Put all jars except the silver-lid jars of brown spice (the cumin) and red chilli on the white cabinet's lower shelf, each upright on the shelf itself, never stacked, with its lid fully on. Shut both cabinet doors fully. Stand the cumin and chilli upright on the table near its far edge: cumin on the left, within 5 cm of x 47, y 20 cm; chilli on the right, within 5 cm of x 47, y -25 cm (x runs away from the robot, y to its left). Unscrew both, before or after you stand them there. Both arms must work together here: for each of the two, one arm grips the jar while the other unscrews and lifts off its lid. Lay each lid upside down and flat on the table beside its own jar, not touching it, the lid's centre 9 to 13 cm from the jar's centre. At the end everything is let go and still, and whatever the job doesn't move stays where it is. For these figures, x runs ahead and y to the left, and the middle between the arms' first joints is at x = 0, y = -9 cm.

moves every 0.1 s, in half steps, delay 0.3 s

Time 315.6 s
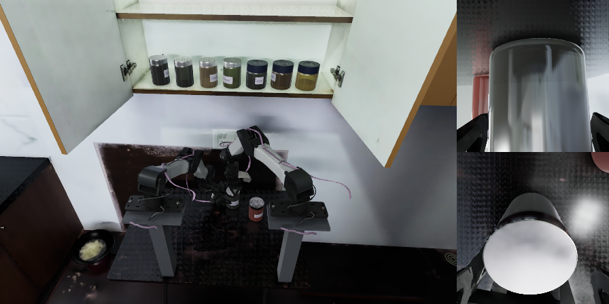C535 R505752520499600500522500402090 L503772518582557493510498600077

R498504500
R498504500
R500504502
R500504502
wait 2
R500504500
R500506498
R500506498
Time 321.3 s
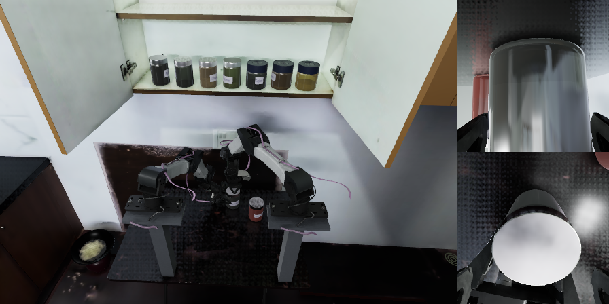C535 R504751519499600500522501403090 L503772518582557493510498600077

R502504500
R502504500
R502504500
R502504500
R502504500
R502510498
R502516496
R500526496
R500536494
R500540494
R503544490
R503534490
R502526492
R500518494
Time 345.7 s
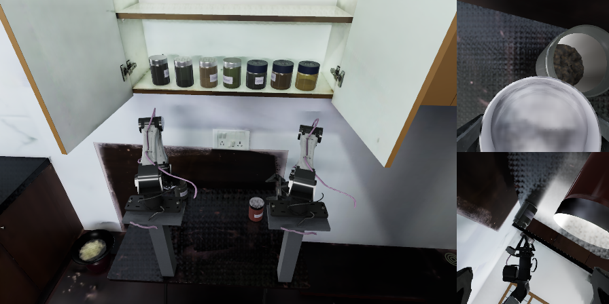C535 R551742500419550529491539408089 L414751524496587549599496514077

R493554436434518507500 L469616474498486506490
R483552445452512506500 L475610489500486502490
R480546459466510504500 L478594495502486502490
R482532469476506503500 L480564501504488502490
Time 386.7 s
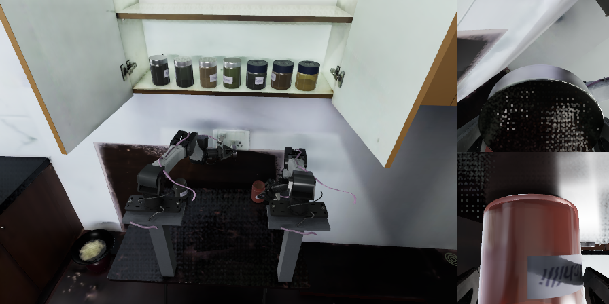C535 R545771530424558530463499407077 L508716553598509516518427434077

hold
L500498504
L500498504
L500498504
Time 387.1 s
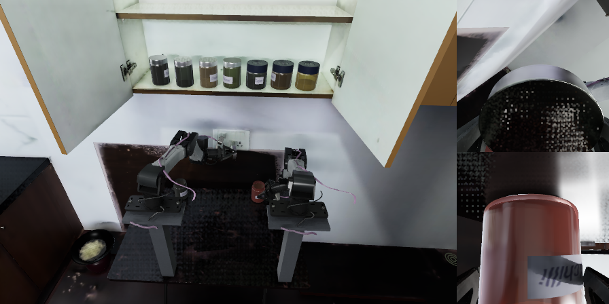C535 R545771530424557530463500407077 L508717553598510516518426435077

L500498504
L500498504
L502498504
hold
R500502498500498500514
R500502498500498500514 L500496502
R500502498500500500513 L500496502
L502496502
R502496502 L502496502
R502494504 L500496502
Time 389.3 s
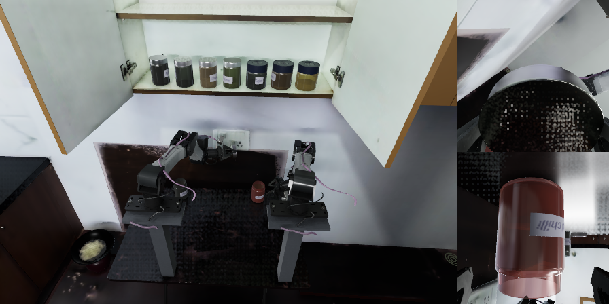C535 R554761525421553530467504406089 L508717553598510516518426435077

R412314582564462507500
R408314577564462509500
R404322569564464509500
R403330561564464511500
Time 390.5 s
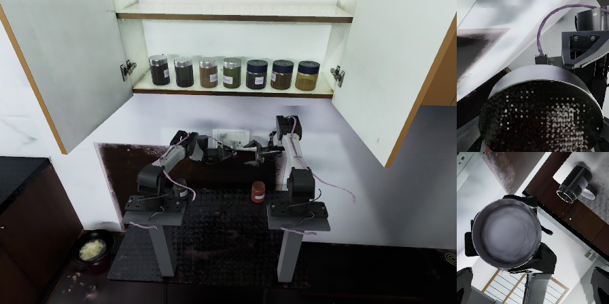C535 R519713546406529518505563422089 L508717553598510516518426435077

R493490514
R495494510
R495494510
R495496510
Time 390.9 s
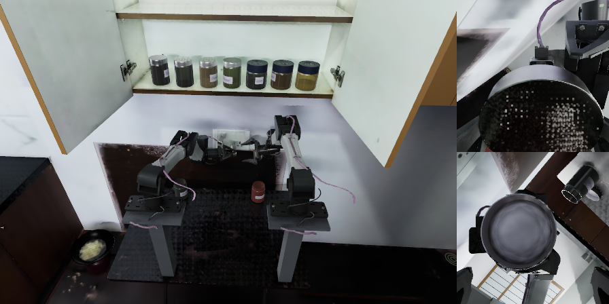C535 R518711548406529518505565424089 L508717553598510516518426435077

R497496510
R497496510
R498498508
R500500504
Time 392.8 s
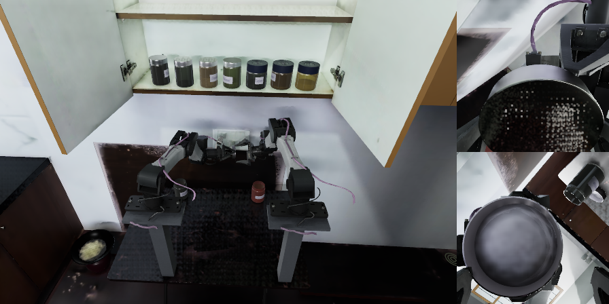C535 R508714549406528518505566425089 L506717554598510518519426436077

R487512511 L514496493
R490508509496500500500 L514496491
R494500508 L506496498
R499492510502500502500 L492498508
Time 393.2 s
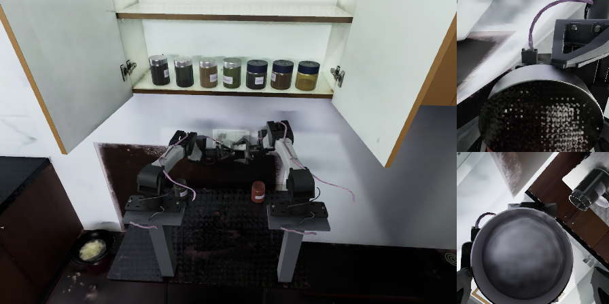C535 R506715553406528519505567426089 L506717554598510518519426435077

R502490508 L487498511
R502490506 L487498511
R502492504 L487498511
R502492504 L492498508
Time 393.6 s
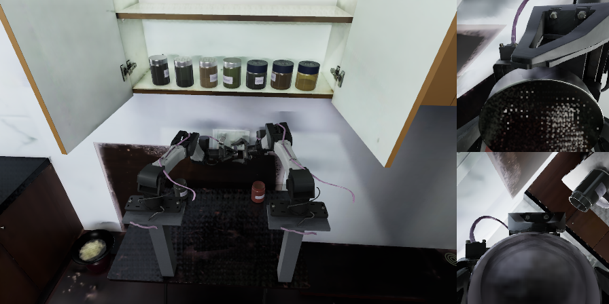C535 R504716554406528519505566425089 L509717552598510515517426435077

R502492504 L498498506
R502492504
R502492504
R502492504
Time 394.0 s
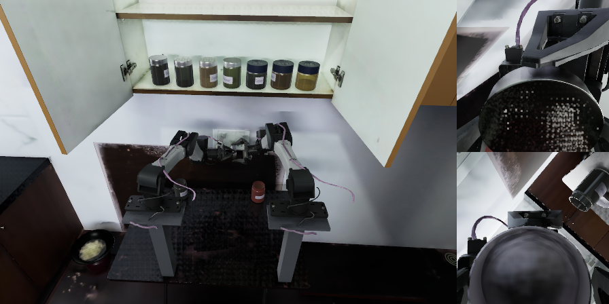C535 R504716554406528519505566425089 L507717553598510516518426435077

R502494504
R500494504
R500496502
hold
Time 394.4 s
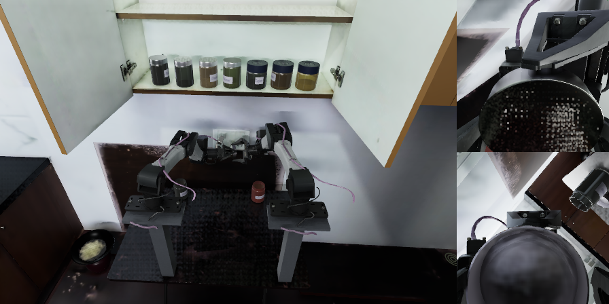C535 R504715554406528519505566425089 L507716553598509516518426435077

hold
hold
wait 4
R500502498498498500460
R500502498498498500460
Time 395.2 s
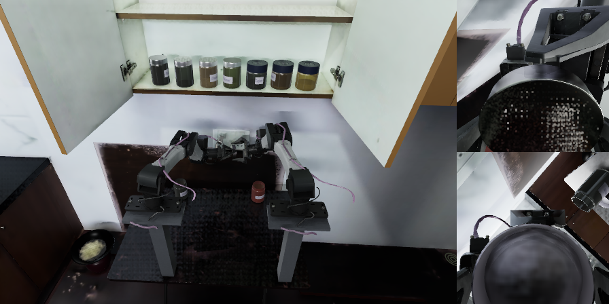C535 R504715555406528519505567426089 L507716553598510517518426435077

R500500498500498500460
R500500498500500500460
R500500498500500500460
hold
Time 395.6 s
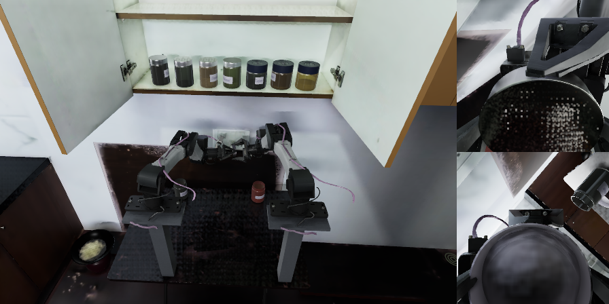C535 R504715555406528519505567426076 L507716554598510517519426435077

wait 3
L500502498500502500514
L500502498500502500514
L500500498498502500513
R500494502
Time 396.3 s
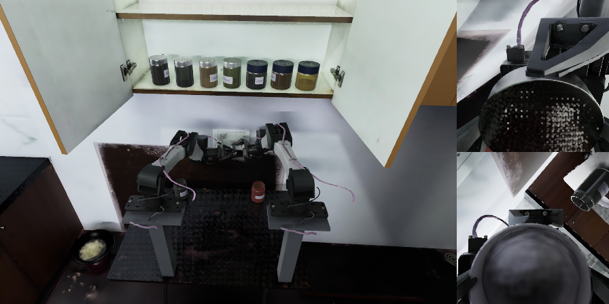C535 R504715554406528519505567426076 L507717554598510517519427435077

R500492504 L500504496
R500492504 L500502496
R510494509 L492490500502500500500
R519496511 L484476501506502498500
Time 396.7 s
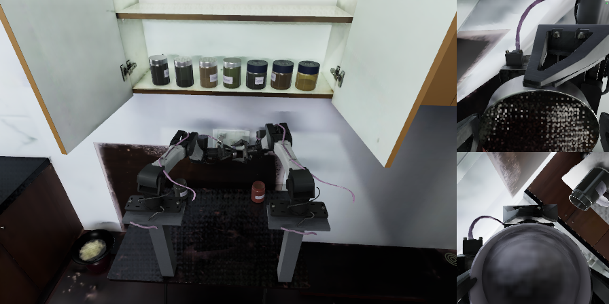C535 R504716554406528518505566425076 L507716554598510516518426435089

R543504516506500494490 L464474498506500500500
R567516521510502491490 L444464501508498502500
R589544519517506481490 L428456506506488506500
R598578507520508471490 L423452512505482512500
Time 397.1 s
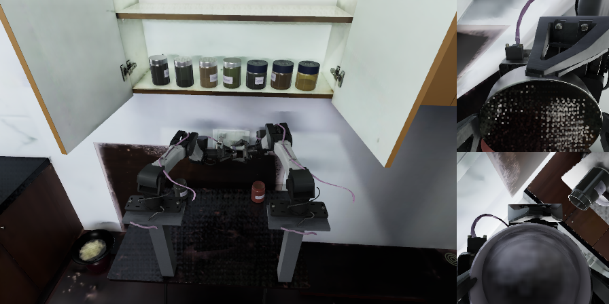C535 R505715554406528518506567426076 L506718551598511515518425437089

R596610497526508455490 L430450500507480516500
R590628497535506440490 L436450493509478522500
R584628494542504428490 L437450477506474530500
R585628488544502422490 L434450467506472536500
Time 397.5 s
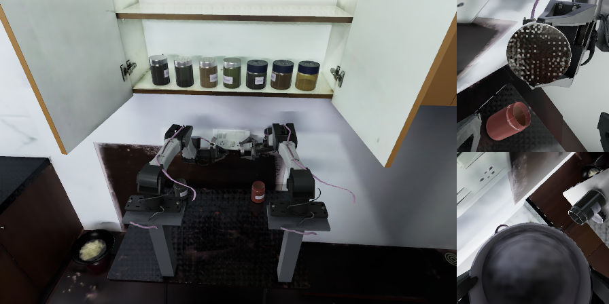C535 R521720558411536526512576436076 L493715549596517522527424441089

R585618476540502424490 L424444458506468544500
R587586484542500426490 L416442454505468550500
R597544491544500430490 L409442447505466554500
R604508501545498434490 L405444445503468556500
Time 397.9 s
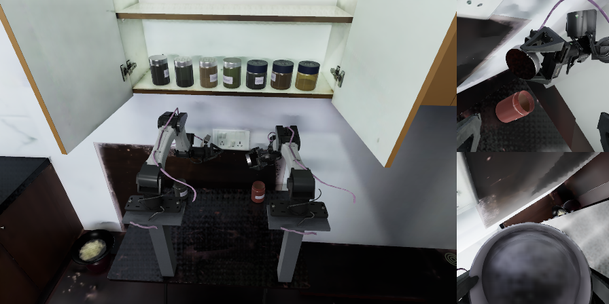C535 R531742550425559532538576448076 L483707540589533532546429447089

R619486488539498436490 L403450439501468556500
R630490465529498437490 L403454435499468556500
R625498442521494439490 L404458427497468554500
R614506434515490439490 L404460423497468552500
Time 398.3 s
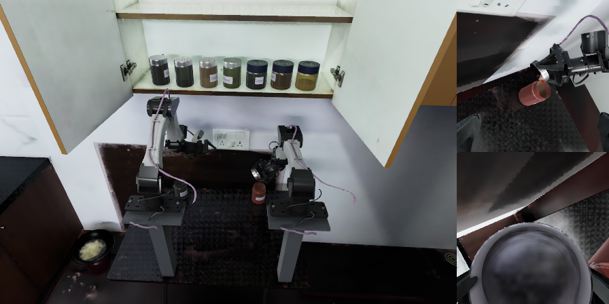C535 R542748542440571537557570457076 L472696532575550543566442453089

R591514443515484441490 L402462419497466552500
R573518452515480441490 L400464415497466552500
R558526471519476437490 L404464411497466554500
R549532480521474435490 L409466409497464556500
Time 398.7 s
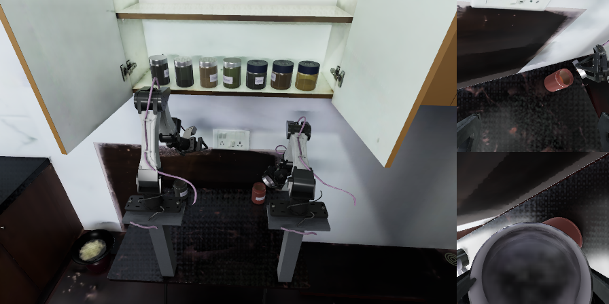C535 R557751526458583537574555462076 L460686520555565553584460463089

R540548494528472427490 L407468407497462560500
R532568496530468421490 L405470405495460562500
R521602487524472427490 L406476413493462558500
R519622479519476435490 L408482421493462554500
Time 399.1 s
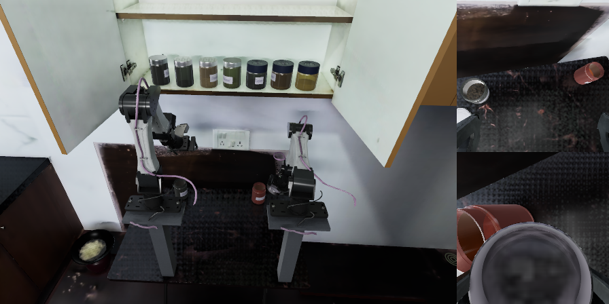C535 R563757520478589541593532480076 L447675507525573563596485478089

R524598493516488453490 L423498438492468542500
R528562509516496467490 L440508451490474532500
R527528521513502479490 L458516466491482522500
R521518525511504485490 L471516474493488514500
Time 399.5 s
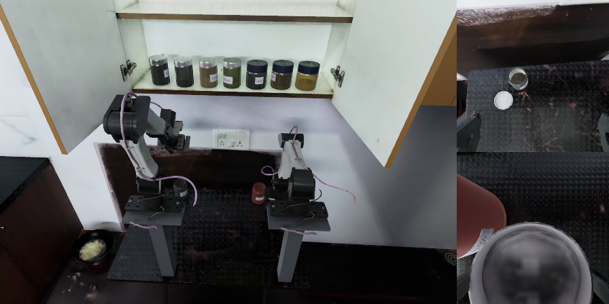C535 R562774514493590544599510496076 L438668499503574567599505490089

R515522511505504488490 L479512481495490510500
R512530495500504492490 L485510483498492508500
R511534485498504492490 L487508485498494506500
R511534483496504494490 L487508487498494504500
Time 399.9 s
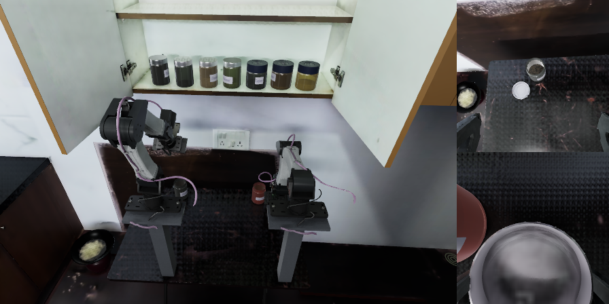C535 R564777519498587550600504498076 L435669497494576565599511495089

R511528487498506494490 L489506489498494504500
R510524491498506494490 L492504494
R510522491498506494490 L496502496
R511520489498506494490
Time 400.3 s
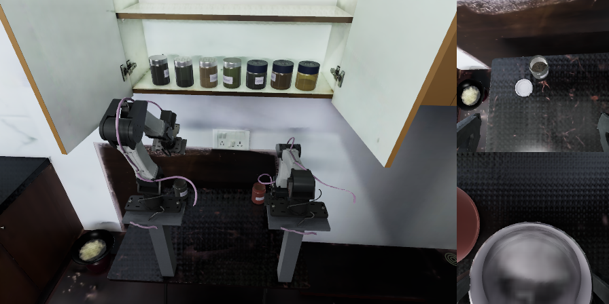C535 R564780518498587550600503498076 L434669495492576564599513496089

R511518485496506494490
R511516485496506494490
R511516487496506494490
R511516485496506494490
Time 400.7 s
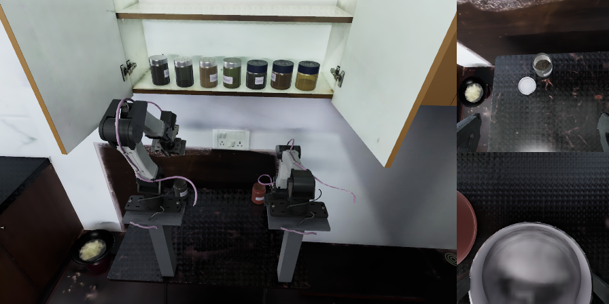C535 R564781519498586550600503498076 L433670495490577564599514498089

R509514486496504496490
R505508488
R502502496
hold
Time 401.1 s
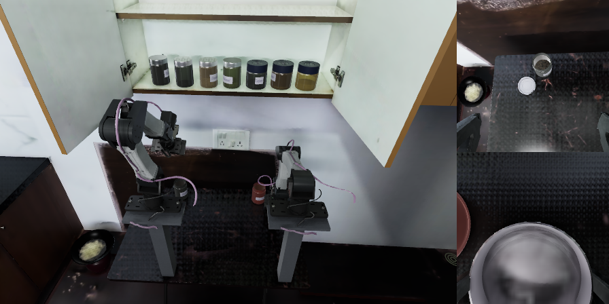C535 R565783517501587549600501497076 L433670495490577564599514498089

hold
hold
hold
R498500500500500500515
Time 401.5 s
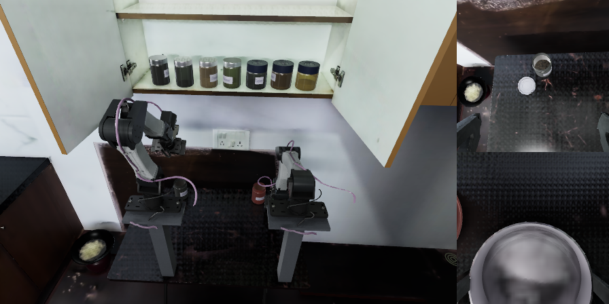C535 R566783517502587549600500496076 L433670495490577564599514498089

R498500502500500500515
R498500502500500500513
hold
hold
hold
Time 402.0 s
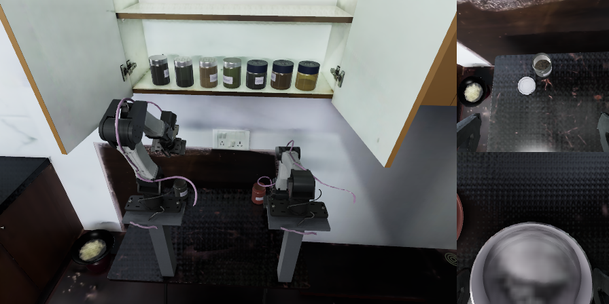C535 R565783516501587549600500496089 L433670495490577564599514498089

R502486504 L500494500
R502474504 L498488498502500498500
R502436506 L499466482508498498500
R503396516502502500500 L500444470514496497500
R505344526506506498500 L499426448518492497500
R508310532510508497500 L493426432516490497500
R507298514508510496500 L486434417512486497500
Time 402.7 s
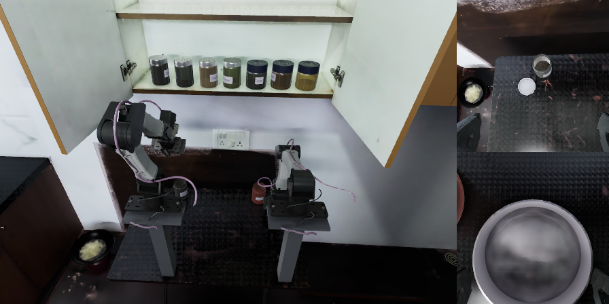C535 R565780510501590543600501496089 L434664493492573568599513498089

R506304494506512494500 L481444409506486496500
R506318470502514494500 L479450407504486494500
R505326450498516494500 L477442407506488494500
R505330440496516494500 L477426411512490491500
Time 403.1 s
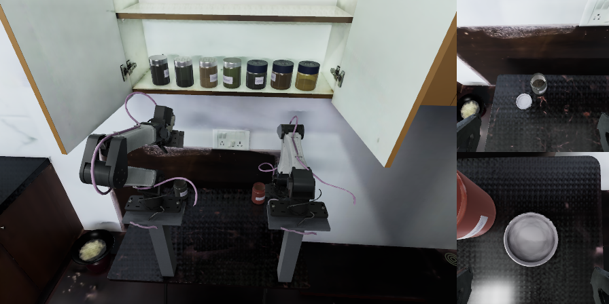C535 R566750511505589545600499492089 L435649483493562578600508502089

R503330436498518494500 L474424413512492491500
R501334432498518494500 L470424412510494491500
R500338424498518492500 L468426414509496490500
R500344414496518492481 L464426416509498488481
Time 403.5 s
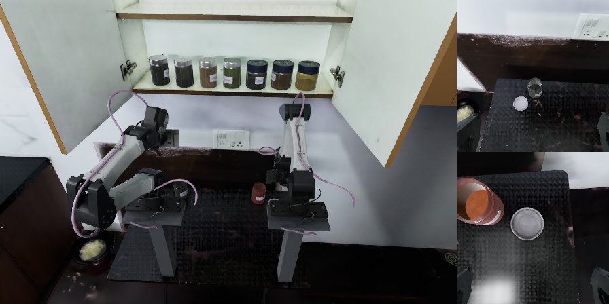C535 R565718501511589544599496484089 L433635468497552585600500504089

R501348404496518492481 L464426416509500488481
R504354392496518494474 L462428418511504489474
R506360382494518494484 L454428420511500487484
R511368370496516494476 L450428421513502487475
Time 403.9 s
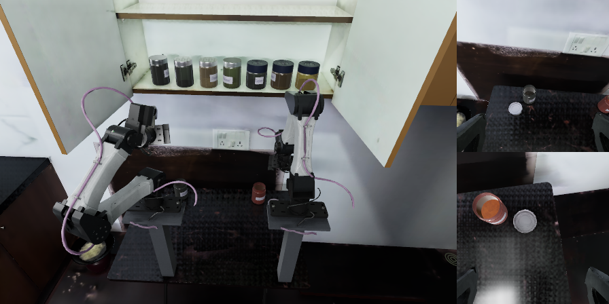C535 R563688493516585550597495478067 L430622456505545589600492499068

R515376363496516494484 L450428423513504487483
R523380357500514494476 L448430425515504485476
R529380359502512494484 L446430425517504485484
R537378360510510495477 L446432427519504483477
